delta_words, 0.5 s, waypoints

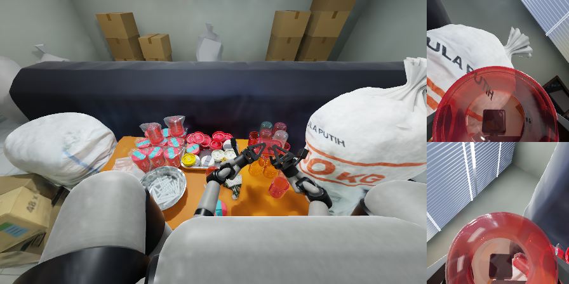R 255 465 434, -55 -45 70, 9 80 59, 69. L 209 463 444, 82 -40 41, -11 -81 -58, 70. Base. Camera 721, -1 70 72, 100 1 0

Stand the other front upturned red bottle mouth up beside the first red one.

R down 1 tipaway 0 open 21 L right 4 down 1 near 1 tipleft 1 close 16 B500500500
